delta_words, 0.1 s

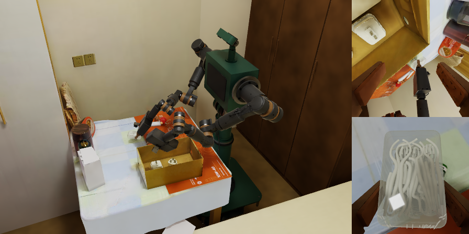R -237 1201 1567, -54 84 4, 11 2 99, 52. L -121 1085 1314, -48 73 49, -82 -57 5, 54. Camera 1270, 0 56 83, 100 0 0

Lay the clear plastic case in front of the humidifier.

R left 13 down 14 near 48 tipaway 1 ccw 13 close 17 L up 1 away 3 tipaway 0 close 1
